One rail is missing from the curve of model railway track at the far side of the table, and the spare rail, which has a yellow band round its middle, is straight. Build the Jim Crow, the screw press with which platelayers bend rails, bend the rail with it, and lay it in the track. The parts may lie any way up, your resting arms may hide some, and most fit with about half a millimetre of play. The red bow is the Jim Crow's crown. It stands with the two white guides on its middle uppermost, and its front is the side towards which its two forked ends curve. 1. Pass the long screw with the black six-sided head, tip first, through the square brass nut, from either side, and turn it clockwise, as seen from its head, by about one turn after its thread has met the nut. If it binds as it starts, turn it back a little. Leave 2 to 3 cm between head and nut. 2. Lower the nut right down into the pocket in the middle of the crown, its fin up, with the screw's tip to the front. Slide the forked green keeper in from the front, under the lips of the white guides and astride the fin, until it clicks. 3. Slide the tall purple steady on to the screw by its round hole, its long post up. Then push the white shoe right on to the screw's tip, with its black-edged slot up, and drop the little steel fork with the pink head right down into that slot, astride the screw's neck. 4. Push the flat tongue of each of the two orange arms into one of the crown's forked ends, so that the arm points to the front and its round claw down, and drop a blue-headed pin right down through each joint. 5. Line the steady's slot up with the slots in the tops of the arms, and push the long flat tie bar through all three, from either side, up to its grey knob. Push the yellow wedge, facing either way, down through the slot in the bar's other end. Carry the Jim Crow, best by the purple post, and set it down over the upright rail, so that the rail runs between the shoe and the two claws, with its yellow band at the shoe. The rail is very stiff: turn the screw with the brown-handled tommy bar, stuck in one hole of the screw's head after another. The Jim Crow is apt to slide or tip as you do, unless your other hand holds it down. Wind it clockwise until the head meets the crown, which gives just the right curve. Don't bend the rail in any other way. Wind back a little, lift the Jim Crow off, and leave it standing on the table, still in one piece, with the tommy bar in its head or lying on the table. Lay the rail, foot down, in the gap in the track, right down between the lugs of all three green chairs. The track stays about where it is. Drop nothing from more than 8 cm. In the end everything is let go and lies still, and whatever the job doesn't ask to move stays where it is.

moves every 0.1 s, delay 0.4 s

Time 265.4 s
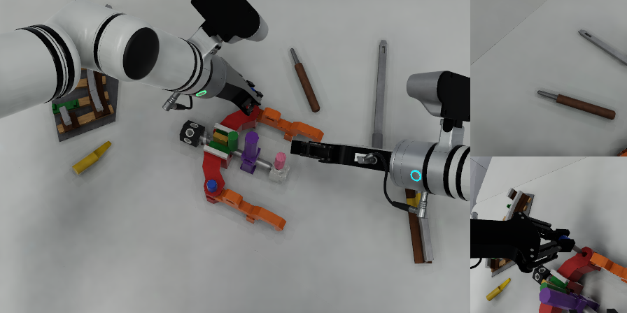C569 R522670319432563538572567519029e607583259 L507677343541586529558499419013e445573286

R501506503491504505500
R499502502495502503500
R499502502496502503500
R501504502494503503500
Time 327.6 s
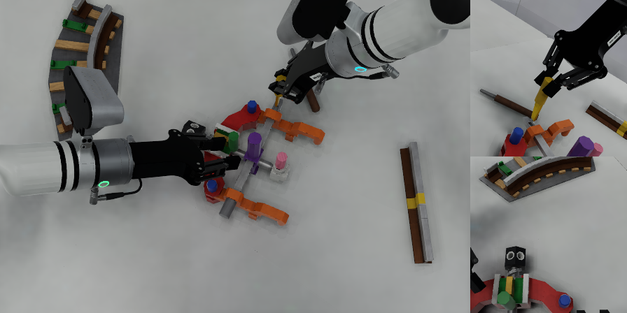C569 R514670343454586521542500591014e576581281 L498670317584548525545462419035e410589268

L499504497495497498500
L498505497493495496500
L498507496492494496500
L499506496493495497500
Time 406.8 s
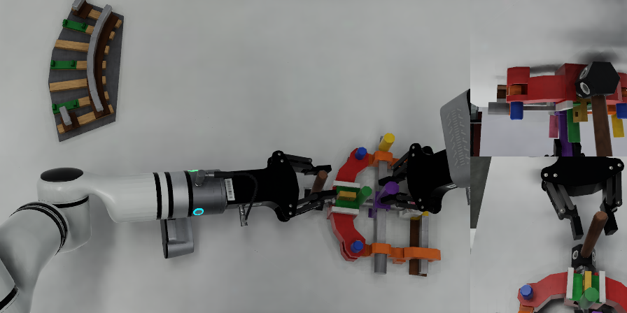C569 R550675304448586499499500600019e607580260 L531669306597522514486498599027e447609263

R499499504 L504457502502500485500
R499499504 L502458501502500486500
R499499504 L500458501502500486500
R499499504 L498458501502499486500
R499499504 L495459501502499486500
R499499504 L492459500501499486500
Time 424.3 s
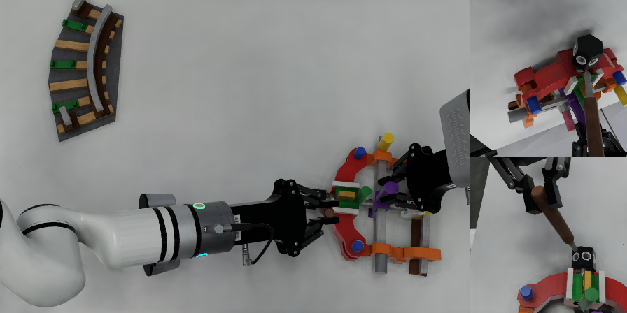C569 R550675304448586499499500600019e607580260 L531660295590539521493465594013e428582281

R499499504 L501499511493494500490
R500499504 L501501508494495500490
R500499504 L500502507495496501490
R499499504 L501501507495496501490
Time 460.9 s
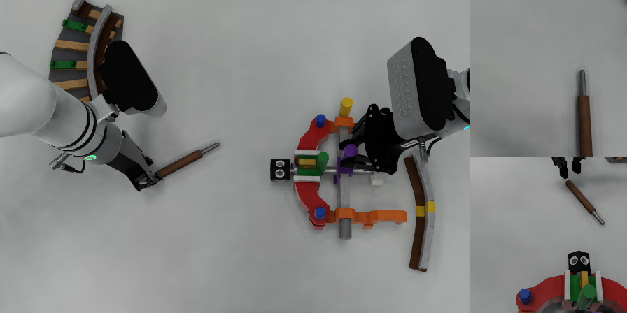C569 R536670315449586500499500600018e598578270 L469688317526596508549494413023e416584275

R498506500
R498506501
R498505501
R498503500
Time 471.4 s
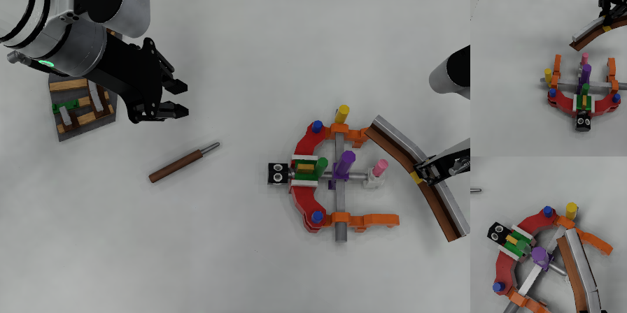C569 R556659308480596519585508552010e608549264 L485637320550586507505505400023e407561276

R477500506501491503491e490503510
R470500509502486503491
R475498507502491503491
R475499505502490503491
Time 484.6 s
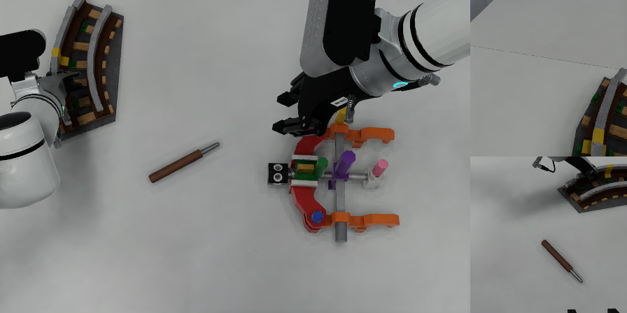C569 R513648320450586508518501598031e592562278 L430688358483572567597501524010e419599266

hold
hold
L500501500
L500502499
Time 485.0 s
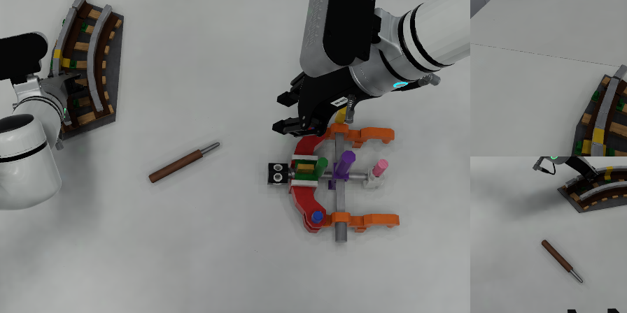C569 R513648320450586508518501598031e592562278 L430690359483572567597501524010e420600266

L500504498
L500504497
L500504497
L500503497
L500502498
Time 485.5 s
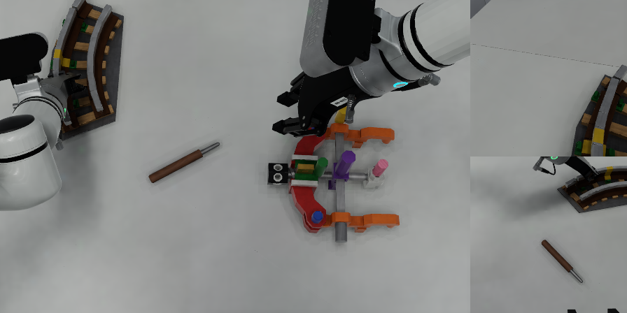C569 R513648320450586508518501598031e592562278 L430690359483572568597501524010e421600266

L500502498
L500502498
L500502498
L500502498
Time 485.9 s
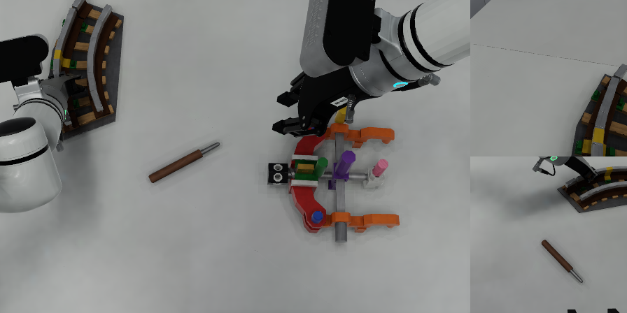C569 R513648320450586508518501598031e592562278 L430691359483571568597501523010e421600266

L500502498
L500502498
L500502498
L500502499
L500502499
L500502498
L500501499
L500500500
L500500500500500500521
L500500499500500500521
L500499500500500500516
L500497503
L499497503
L499498503
L499498502
L501495498
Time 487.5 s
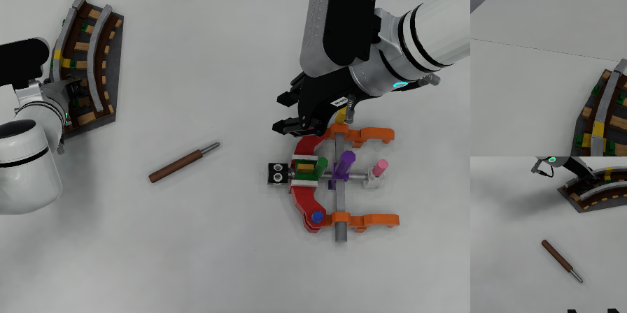C569 R513648320450586508518501598031e592562278 L430692357483572567597501524029e421601265

L502492494
L502484485
L501477478
L501475476
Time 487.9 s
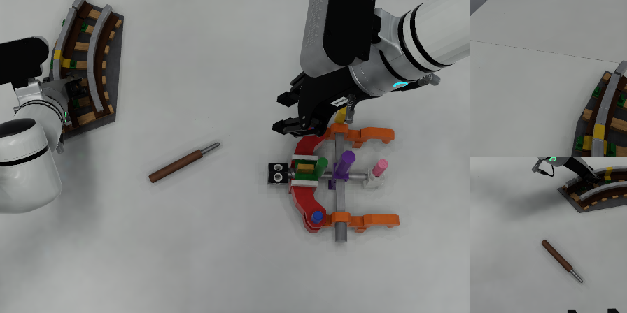C569 R513648320450586508518501598031e592562278 L430691358483572567597501524029e421601266

L500475475
L499486485
L496497495
L497501499
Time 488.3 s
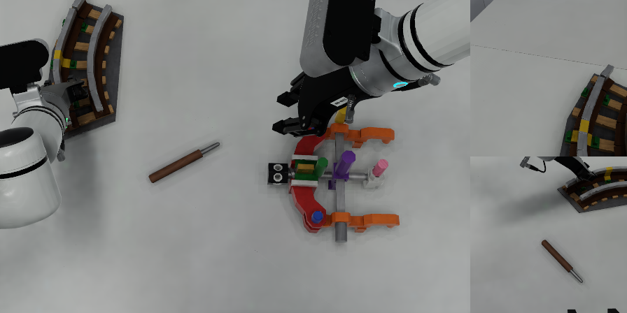C569 R513648320450586508518501598031e592562278 L433683351484572568597501523029e414599263

hold
hold
hold
hold
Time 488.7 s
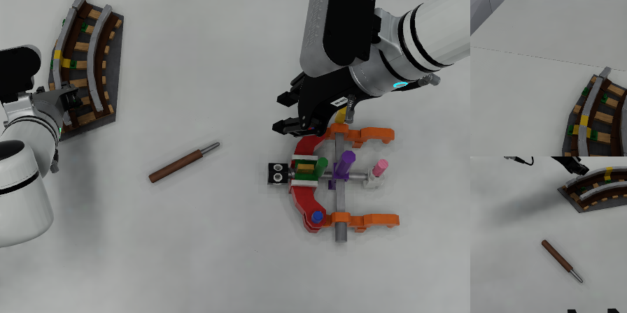C569 R513648320450586508518501598031e592562278 L433678346483572568597501523029e409597260

hold
hold
hold
hold
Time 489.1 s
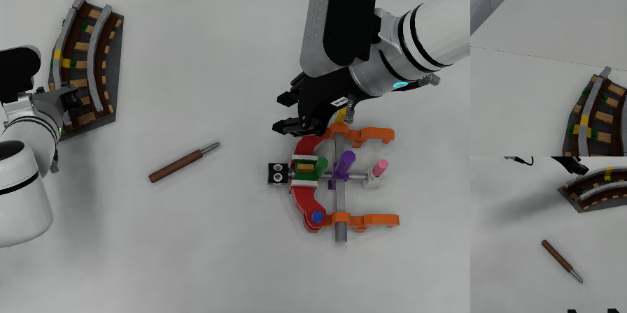C569 R513648320450586508518501598031e592562278 L433678346483572568597501523029e409597260

hold
hold
hold
hold
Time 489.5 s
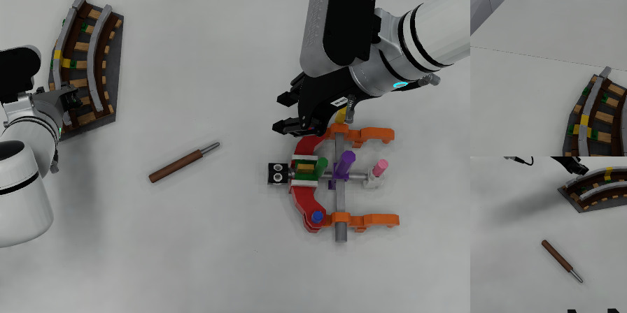C569 R513648320450586508518501598031e592562278 L433678346483572568597501523029e409597260

hold
hold
hold
hold
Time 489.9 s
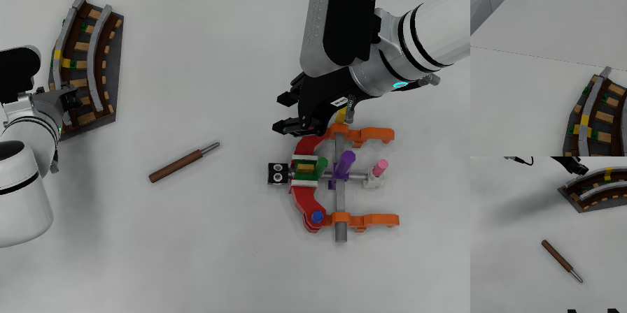C569 R513648320450586508518501598031e592562278 L433678346483572567597501524029e409597260

done
